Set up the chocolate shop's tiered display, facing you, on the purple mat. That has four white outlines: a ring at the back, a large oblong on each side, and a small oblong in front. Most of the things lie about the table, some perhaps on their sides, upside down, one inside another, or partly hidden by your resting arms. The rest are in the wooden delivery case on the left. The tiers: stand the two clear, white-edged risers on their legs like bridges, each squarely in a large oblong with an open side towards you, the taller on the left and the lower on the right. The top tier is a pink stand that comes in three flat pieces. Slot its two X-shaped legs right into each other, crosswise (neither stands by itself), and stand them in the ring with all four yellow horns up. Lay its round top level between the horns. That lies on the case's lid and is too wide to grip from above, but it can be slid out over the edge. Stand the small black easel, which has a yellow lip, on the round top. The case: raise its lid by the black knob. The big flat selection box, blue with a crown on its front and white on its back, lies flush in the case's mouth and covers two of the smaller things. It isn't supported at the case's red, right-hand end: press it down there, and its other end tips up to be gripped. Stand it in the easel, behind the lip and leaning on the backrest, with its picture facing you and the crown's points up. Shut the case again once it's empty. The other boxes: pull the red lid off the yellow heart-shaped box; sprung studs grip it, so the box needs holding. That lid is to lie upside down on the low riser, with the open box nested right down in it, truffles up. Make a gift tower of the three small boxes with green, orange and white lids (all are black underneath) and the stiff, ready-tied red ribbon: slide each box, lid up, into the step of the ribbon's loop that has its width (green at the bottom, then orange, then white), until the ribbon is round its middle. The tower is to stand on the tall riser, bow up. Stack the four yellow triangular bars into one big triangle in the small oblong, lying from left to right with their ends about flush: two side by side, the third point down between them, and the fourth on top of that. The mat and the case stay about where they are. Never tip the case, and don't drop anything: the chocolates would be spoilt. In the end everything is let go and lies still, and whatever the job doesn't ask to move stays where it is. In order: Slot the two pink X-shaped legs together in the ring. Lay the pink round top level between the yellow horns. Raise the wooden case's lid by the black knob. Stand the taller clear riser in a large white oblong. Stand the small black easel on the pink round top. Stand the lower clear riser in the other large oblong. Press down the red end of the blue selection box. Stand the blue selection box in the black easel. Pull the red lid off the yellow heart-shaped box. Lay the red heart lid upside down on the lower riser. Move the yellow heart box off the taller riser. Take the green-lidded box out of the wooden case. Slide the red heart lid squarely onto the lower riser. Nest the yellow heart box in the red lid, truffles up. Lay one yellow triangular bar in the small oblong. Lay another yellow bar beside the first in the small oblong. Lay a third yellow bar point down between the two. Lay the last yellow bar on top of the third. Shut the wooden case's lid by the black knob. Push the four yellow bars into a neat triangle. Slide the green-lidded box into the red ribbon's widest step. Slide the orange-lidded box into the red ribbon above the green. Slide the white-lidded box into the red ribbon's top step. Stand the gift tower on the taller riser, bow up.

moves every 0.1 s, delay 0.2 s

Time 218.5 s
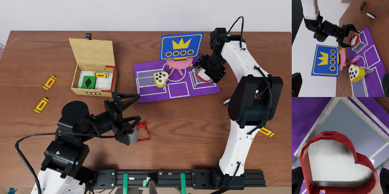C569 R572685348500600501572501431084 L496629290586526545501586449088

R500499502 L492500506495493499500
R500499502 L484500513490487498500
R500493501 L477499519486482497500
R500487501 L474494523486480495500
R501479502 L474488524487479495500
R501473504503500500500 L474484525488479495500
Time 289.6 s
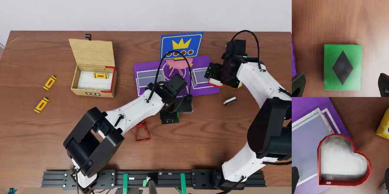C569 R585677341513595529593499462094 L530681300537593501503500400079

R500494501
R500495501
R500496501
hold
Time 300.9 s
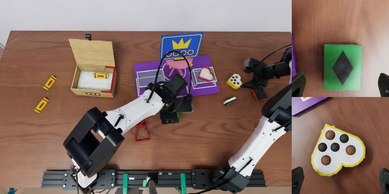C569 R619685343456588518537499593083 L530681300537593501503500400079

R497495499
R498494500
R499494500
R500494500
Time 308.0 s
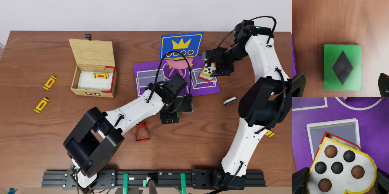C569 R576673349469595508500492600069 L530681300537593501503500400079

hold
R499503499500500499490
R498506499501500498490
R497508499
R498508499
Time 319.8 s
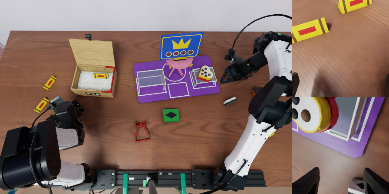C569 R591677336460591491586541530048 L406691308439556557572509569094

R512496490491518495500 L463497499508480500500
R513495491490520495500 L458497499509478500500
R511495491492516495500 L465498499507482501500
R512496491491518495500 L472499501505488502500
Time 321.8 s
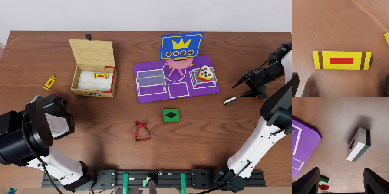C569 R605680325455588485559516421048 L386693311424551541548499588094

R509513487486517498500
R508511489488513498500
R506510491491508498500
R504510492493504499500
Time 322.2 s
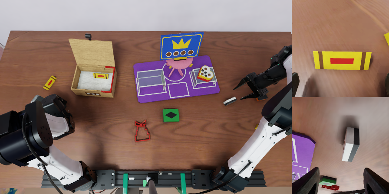C569 R607681323453587484545508411048 L386693311424551541548499588094

R503509493494502499500
R503509493495501499500
R503509493495501499500
R503508493495500499500
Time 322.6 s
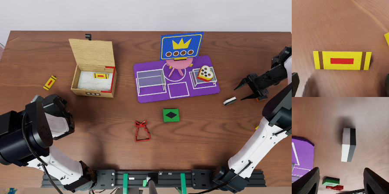C569 R607681323453587484541505409048 L386693311424551541548499588094

R503505495497500499500
R502502497
hold
hold
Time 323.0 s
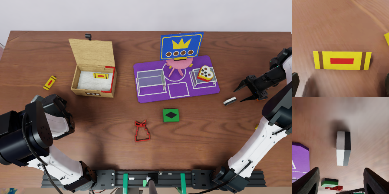C569 R608684321453586481540502409048 L386693311424551541548499588094

hold
hold
R497503500500501500500 L496499502
R495506499500502500500 L493499504
R496505501 L488502506
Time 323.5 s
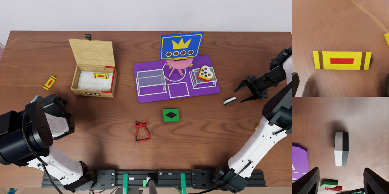C569 R608684321453586480540501409048 L386693311424550541547499588094

R498499503 L488508506
R500495505503501499500 L489514506497502499500
R500495505503500499500 L490514507497503499500
R497500504503500499500 L494510506497504499500
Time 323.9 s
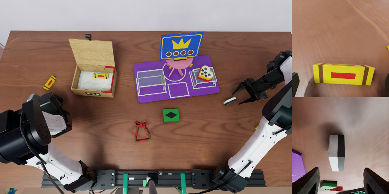C569 R607687319452585478539498408048 L381692313423549540545498589094

R495505503503500499500 L498507504498504499500
R492507501 L502506502498504499500
R492506501503500499500 L503506502498503499500
R493500503504500499500 L502506501497503499500
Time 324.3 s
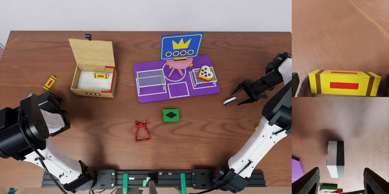C569 R607690319452585479538498408048 L379694314423549541545498589094

R492496504504500499500 L502506501497503499500
R493494506505499499500 L502505501498502500500
R493494507505499499500 L501504500
R494492508505499499500 L501502500
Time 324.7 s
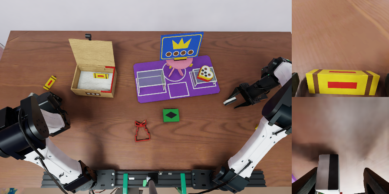C569 R605695317452585478538497407048 L379695314424550541547499588094

R494492508505500499500
R493493508505500499500
R493495507505500499500
R493496506504499499500
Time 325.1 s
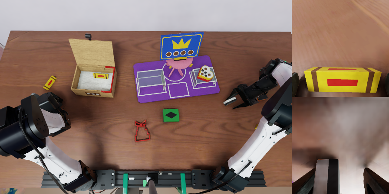C569 R604696316452585478538497408048 L379696314424550541548500588094

R493495506503499499500
R494495506503499499500
R495495506503499499500
R496495505503499499500
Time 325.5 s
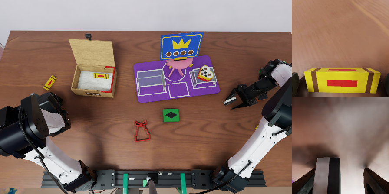C569 R603696316452585479538498407048 L379695314424550541548500588094

R496495506503499499500
R496495506
R497495505
R498495504
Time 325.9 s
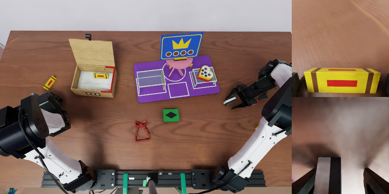C569 R603696317452585479538499407048 L379695314424550541548500588094

R500495503
R501496502
R501496502
R500497501
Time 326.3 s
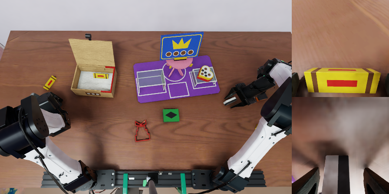C569 R602696318453586480538500408048 L379695314424550541548500588094

hold
hold
hold
hold
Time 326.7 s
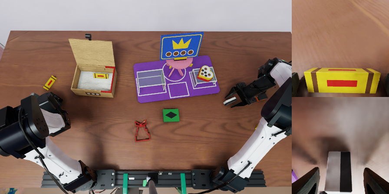C569 R602695318453586481538501408048 L379695314424550541548500588094

hold
R501501500500500500460 L500500499500500500460
R501500500500500500460 L500500499500500500460
R500500500500500500474 L500500499500500500460
R501500500500500500484 L500500499500500499460
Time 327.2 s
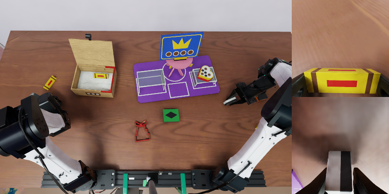C569 R602695318453586481538501408022 L379695314424550541548499588072

R501500500500500500484 L500500499500500499460
R501500500500500500484 L500500500500500500460
R501485499 L500485500
R500470499 L500470500
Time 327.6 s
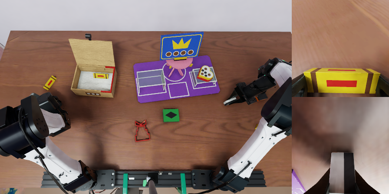C569 R602695318453586481538501408018 L379695314424550542548499588071

R501472502 L500470501
R505481508504499498490 L498474505504500502490
R504492507503500498490 L498488503
R503496503 L499493502
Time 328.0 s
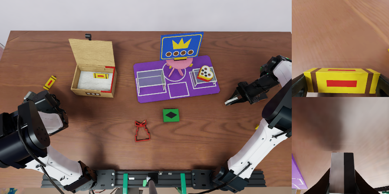C569 R601689317452586480538500408018 L380690314424551541548500588071

R503496503 L499492503
R502496503 L498492503
R502497503 L498492503
R502498503 L499493503
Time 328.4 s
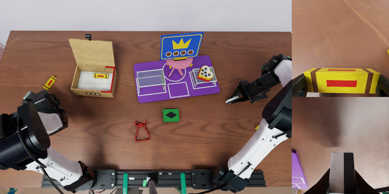C569 R602688318453586481538500408017 L380690313424551541548501588071

R502498502 L499495502
R501499501 L499497502
L499498502
hold
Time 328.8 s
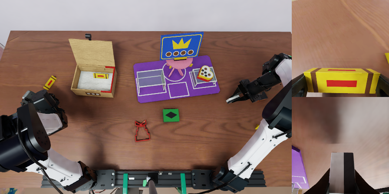C569 R602688318453586482538501408017 L379688314424551541548500588071

hold
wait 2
R501501500503497498490 L507487497
R502500501507494495490 L513474494
R503500500510492493490 L517461493
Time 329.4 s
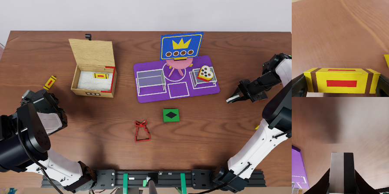C569 R602688319453587482538501408017 L379688314424551541548500588071

R499499496507493495490 L515472493
R498500495507491494490 L522483492500501500490
R498503496508490493490 L530491489498502499490
R498503496508489493490 L534489490498503499490
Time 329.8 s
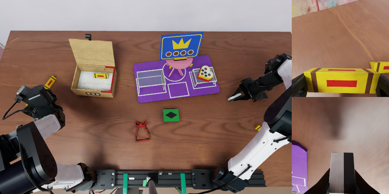C569 R604686320460591490542508410017 L383675314424549543549498587071

R498502496509489493490 L536492492499503500490
R498503496509489493490 L539500494499503500490
R498503495509489492490 L543507494498504499490
R497503494505491495490 L530510492497501499490
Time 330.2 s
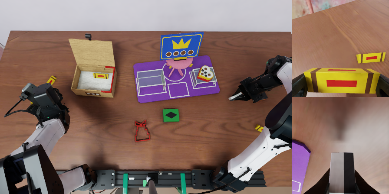C569 R605686321469595498550515415017 L394667314427548548554498584071

R497503494505491495490 L528509492498501499490
R498505496507490494490 L532510493498502500490
R497504496508490493490 L541510495498504500490
R497503495506491494490 L531511493498502500490
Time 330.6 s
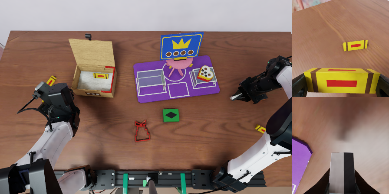C569 R606685322475597506558520421017 L406667315431549553560498580071

R497503495506491494490 L530511493498501500490
R497505496507490494490 L532510493498502501490
R497505496508490493490 L538509495498503501490
R496505495506491494490 L528506495499501501490
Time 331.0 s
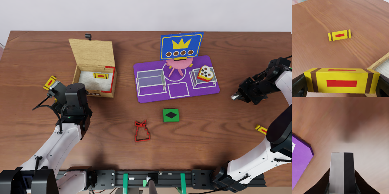C569 R606684323482597515565523427017 L419667316435550558566498575071

R496505494506491494490 L528503497501501501490
R497505495506490493490 L532500501502502501490
R497505495507490493490 L538499504502504500490
R497505495505491494490 L528499504
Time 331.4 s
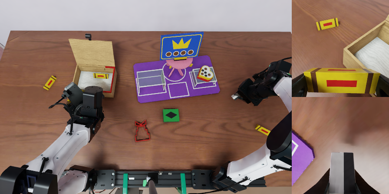C569 R607683323488596524571525435017 L432669315440551561571500570071

R496506495506491494490 L529502503501501501490
R497507496507490493490 L533503503500502502490
R497506495508490493490 L539503505501504502490
R497506494505491495490 L529502504
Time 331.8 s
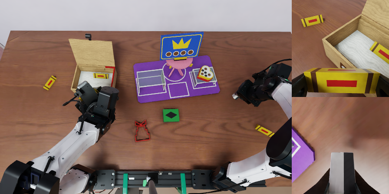C569 R607683324493594534578526443017 L444667317444551566576499565071

R497506494505492495490 L528503503501502501490
R498506496507491494490 L532503503500502502490
R497506495508490493490 L539503505500504502490
R497506494506492495490 L530503504501502501490
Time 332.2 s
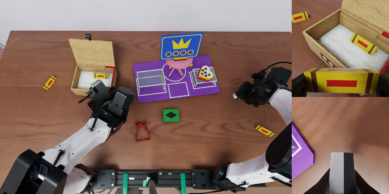C569 R608682325498591542584524452017 L456667318449551569580499560071

R497507494506492495490 L529503504502502501490
R498507495507491495490 L533503503501503502490
R497506494508490494490 L540504504501505503490
R496507493506492496490 L530505503501503502490
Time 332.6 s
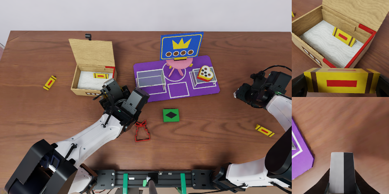C569 R608682326502586551589522460017 L468666319454551573584498555071

R496506494506491496490 L529505503501503503490
R497506495507491495490 L532505504500504503490
R497506495509490494490 L540505505500506503490
R495507494506491496490 L531505503500504503490
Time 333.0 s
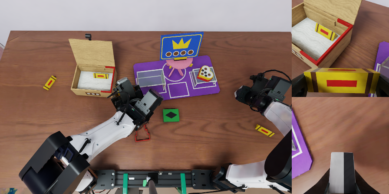C569 R609681326504580560593518469017 L480666321459551576587497549071

R494508493506491496490 L531506503500504504490
R495507495507491495490 L534507503500504504490
R495506495508490495490 L540507504500506503490
R495507494506491496490 L531508503500504503490
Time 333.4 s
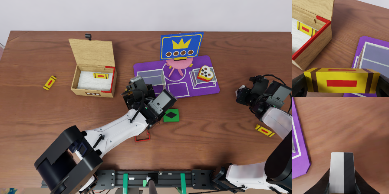C569 R610680327505573568596514477017 L492665322465551579591497542071

R494507494506491496490 L531508503500504504490
R494508494507490495490 L534509503500505504490
R494509494508490495490 L541509503500507504490
R493512493505491497490 L531509502500505505490
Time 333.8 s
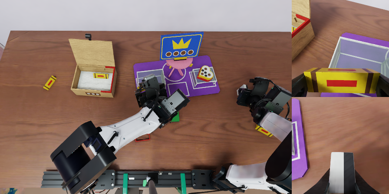C569 R611679328506565576599509485017 L505664324471551581593496536071

R492515492504491497490 L532510503499505505490
R492517492504490497490 L535510503499506506490
R492518492505490496490 L542511503499508506490
R491520492503491498490 L532512501499507506490
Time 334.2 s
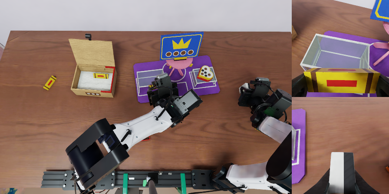C569 R612676329505554584600501493017 L517663325476550583595494531071

R490526491499493500490 L532515502498507507490
R490531491497495502490 L536517504498507507490
R491533490497497503490 L542519505498508506490
R492529490496498504490 L538530507498509506490
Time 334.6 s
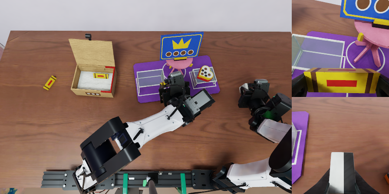C569 R612677329503548588600496499017 L529662327482549585597493524071

R492524489496498504490 L532540511497508506490
R493518491497498503490 L522540510497506507490
R493517491497498503490 L512545512497505507490
R492518491496498503490 L506544514498503506490
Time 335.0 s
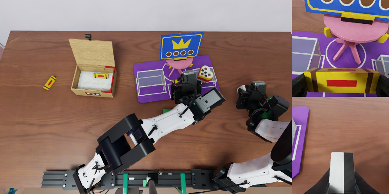C569 R611681329502548588600496500017 L540666330488548587598493518071

R493517491496499503490 L502545513497502506490
R494514492497499502490 L497544513497501506490
R497507495 L496538513497501505490
R499503498 L496534509498501505490
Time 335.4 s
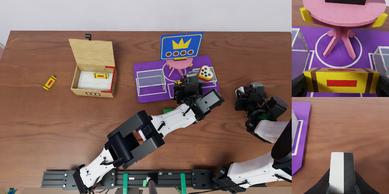C569 R610683327500550586600498501017 L544675333490548587599495514071

L496533505497501505490
L495533502497501505490
L495533501497500505490
L494532501497500506490
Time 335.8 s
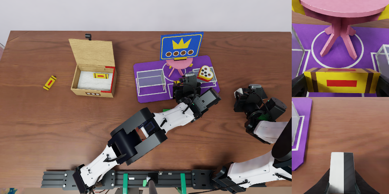C569 R610685326499551586600498502017 L545679336491548587599494514071

L493533501497500506490
L493532501498500505490
L493531501498500505490
L491531500497500506490
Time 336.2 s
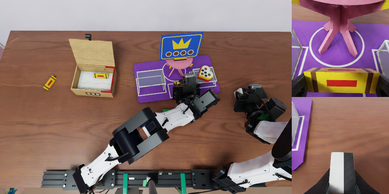C569 R610685326499551586600498502017 L545681336491548587599494513071

L490531499496500507490
L490529499497500506490
L491528499497500506490
L490528499497500506490
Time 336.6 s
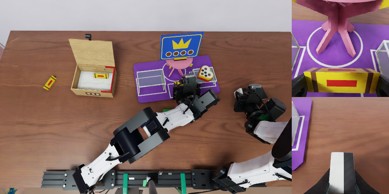C569 R610685326499551586600498502017 L545682336491548587599493513071

L490529499496500507490
L490526498497500506490
L492517499498500504490
L496507499
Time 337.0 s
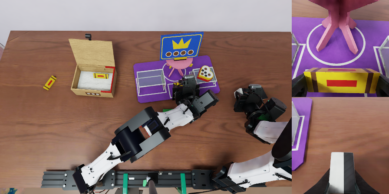C569 R610685326499551586600498502017 L544686336490549587599496513071

hold
hold
hold
R500505500 L500503501
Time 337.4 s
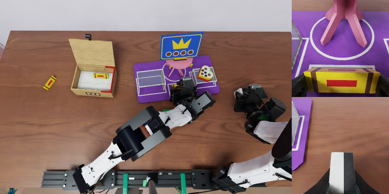C569 R610685326499551586600498502017 L543689336489550586599499513071

R499510500 L500508501
R499511500 L499508501
R499511499 L498512500
R499508500 L498512500
R499509500 L499511500499499501490
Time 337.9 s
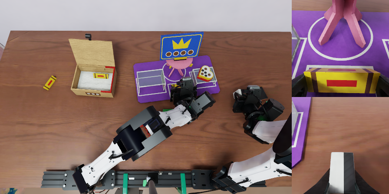C569 R610687326499551586600498502017 L543690336489549587599498513071

R499507500 L499509500
R499507500 L500506500
R500506501
R499508501
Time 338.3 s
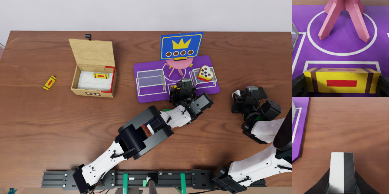C569 R610690326499551586600498502017 L543693336489550586599499513071

R499506500
R499503500
R499503500
R499503500
